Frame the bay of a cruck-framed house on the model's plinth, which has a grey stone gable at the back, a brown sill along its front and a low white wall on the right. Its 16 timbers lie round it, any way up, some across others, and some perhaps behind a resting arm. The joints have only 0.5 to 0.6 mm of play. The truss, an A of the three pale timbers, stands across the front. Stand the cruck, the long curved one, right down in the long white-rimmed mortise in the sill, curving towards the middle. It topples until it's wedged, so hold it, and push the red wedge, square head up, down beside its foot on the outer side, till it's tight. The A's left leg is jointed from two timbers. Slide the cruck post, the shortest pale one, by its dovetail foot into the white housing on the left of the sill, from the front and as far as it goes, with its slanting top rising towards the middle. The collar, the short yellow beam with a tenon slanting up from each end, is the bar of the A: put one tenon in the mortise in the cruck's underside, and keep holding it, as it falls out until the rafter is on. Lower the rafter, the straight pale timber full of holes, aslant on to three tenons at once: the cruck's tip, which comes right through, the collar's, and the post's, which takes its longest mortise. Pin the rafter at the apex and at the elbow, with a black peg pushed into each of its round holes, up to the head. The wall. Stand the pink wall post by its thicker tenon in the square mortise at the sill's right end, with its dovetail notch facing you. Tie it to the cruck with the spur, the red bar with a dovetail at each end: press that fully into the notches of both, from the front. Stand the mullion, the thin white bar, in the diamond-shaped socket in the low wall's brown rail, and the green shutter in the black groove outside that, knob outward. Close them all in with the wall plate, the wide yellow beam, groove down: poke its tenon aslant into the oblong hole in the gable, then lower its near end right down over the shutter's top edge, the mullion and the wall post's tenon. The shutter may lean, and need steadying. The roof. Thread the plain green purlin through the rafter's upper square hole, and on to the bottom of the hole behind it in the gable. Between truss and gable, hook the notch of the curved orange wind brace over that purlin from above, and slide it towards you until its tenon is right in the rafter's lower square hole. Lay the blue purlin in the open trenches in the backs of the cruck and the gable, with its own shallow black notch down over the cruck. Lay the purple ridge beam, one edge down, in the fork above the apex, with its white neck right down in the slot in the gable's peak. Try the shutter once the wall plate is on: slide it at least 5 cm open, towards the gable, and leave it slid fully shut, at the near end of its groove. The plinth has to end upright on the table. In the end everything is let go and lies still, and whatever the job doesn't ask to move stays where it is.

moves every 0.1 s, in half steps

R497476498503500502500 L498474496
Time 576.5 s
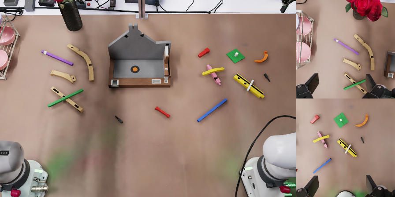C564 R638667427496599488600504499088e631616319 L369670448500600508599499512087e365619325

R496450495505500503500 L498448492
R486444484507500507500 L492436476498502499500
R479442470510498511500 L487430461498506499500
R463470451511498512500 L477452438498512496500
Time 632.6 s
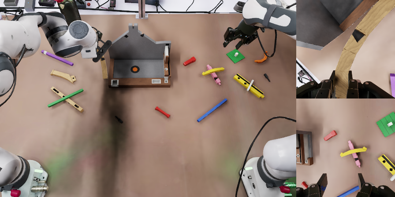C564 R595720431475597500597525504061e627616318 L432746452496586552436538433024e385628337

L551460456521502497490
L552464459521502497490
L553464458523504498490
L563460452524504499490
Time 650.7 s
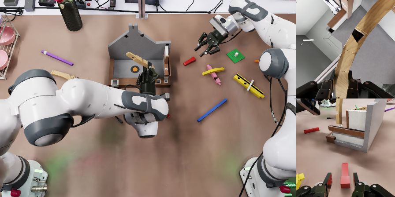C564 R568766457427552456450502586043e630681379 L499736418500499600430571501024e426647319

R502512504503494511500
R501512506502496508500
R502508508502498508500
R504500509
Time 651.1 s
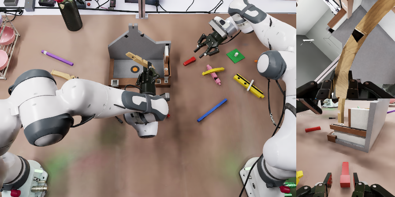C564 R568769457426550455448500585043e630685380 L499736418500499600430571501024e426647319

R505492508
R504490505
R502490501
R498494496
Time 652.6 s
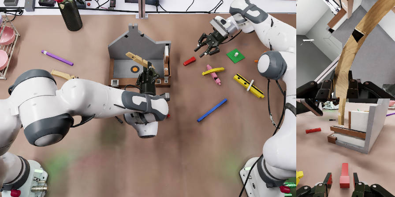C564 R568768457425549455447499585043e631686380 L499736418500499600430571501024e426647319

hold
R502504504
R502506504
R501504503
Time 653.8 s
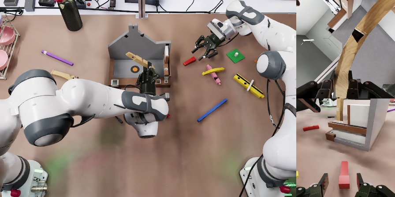C564 R565772455426550455448501586056e630685380 L499736418500499600430571501024e426647319

R489526495
R491524499
R491524499
R489524498
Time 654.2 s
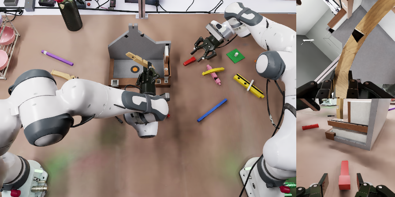C564 R564774455426551455448501586056e629685380 L499736418500499600430571501024e426647319

R490522501
R490522501
R490522501
R492522502
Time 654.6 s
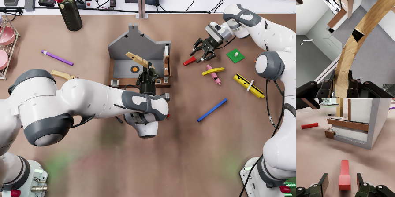C564 R563776454427551455448501586056e629686380 L499736418500499600430571501024e426647319

R492522502
R493518503
R495514504
R494510506
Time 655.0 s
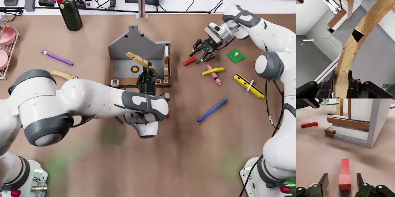C564 R563777454427551455448501585056e629686380 L499736418500499600430571501024e426647319

R494510506
R494508506
R496506507
R495502508
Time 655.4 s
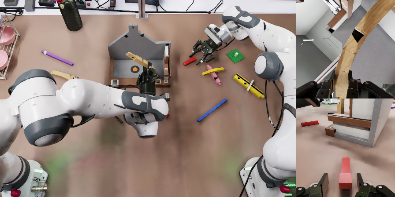C564 R563779453427550455448500585056e629687380 L499736418500499600430571501024e426647319

R495498508
R496494507
R497494505
R499494502
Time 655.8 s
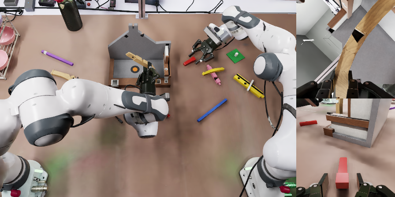C564 R562779454426550456448499585056e628689380 L499736418500499600430571501024e426647319

R501496498
R502496497
R500496496
R500496496
R502496497
R502496497
hold
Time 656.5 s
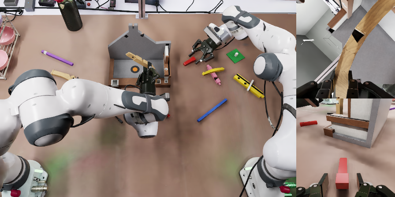C564 R562779454426550455448499585056e629689380 L499736418500499600430571501024e426647319

hold
hold
hold
R497498501498502499460
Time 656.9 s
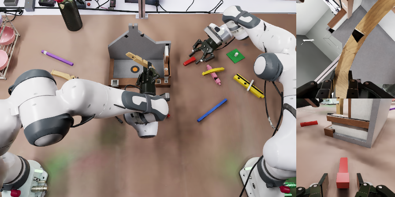C564 R563779454426550455448499585056e629689380 L499736418500499600430571501024e426647319

R497498501498502499460
R497498501498502499460
R498500499500502500461
R498500499500500500477
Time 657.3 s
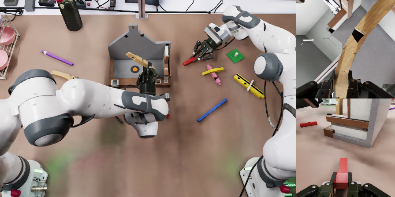C564 R563779454426550455448500585023e629689380 L499736418500499600430571501024e426647319

R498500499500500500477
R500500500500500500477
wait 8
R500484500
R500468500
R500454500
R501442498
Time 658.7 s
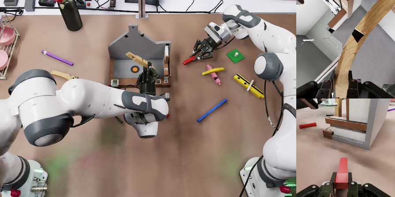C564 R562776455425550456449499586023e629687380 L499736418500499600430571501024e426647319

R504438493492506490490
R505438489482514484490
R504442482473520476490
R505446477469524471490
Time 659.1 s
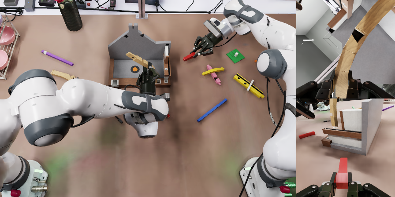C564 R561768455426550456455511589023e629681379 L499736418500499600430571501024e426647319

R505452473467528465490
R504456472469530464490
R501460465469530464490
R498460461470530462490
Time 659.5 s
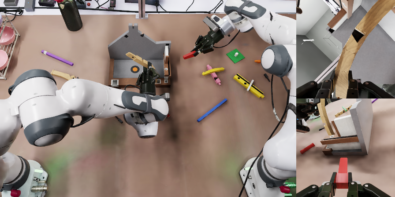C564 R561762452427553457471533590023e628671376 L499736418500499600430571501024e426647319

R496462457471530463490
R494464456471532463490
R492464452471532463490
R491466450472534466490
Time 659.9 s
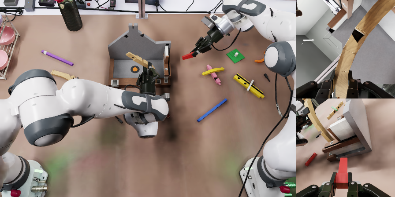C564 R558757447429557458492552585023e625660372 L499736418500499600430571501024e426647319

R491466447472534466490
R491466447474536467490
R489466446475536465490
R486466447475536465490
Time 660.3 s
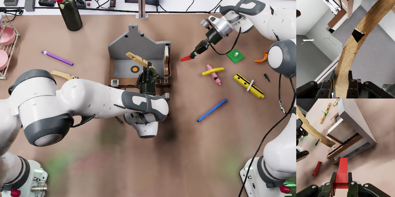C564 R555753441431561461515565574023e622650366 L499736418500499600430571501024e426647319

R483468444476538466490
R482468446475538468490
R480470445477540469490
R481470448477540469490
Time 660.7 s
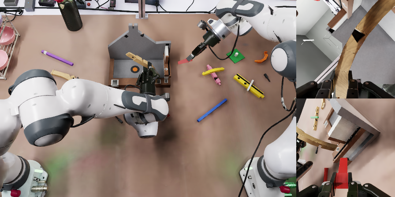C564 R551750433434565463539572558023e619641359 L499736418500499600429571501024e426647319

R480470449479540470490
R477470450478540472490
R476472452479540473490
R475472454479542473490
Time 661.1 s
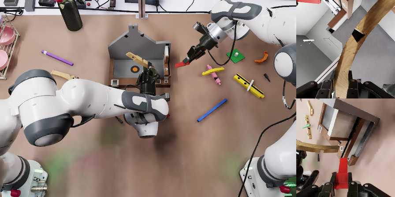C564 R546747426436569467558572537023e616635352 L499736418500499600429571501024e426647319

R474474458479542473490
R473474460481542474490
R473474464480544476490
R472476466482544477490
